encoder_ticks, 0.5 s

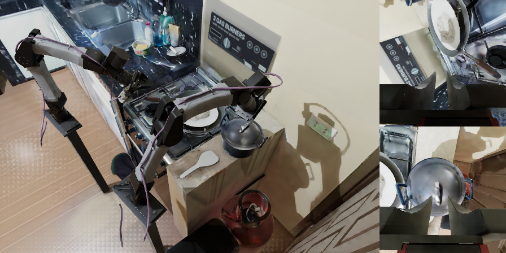R joints -18 119 118 -53 -9 -14, 487 -449 193, 60 -3 -80, -2 -100 3, 31. L joints -48 90 70 -18 3 95, 330 -18 210, 48 -62 -62, -34 51 -79, 21. Camera -155 -727 926, 47 44 -77, 69 -73 0
1846,3397,3387,1440,1948,1885,31,1502,3071,2842,1841,2085,3130,21

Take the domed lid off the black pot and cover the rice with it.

1845,3407,3371,1441,1928,1877,31,1500,3081,2830,1821,2105,3123,21
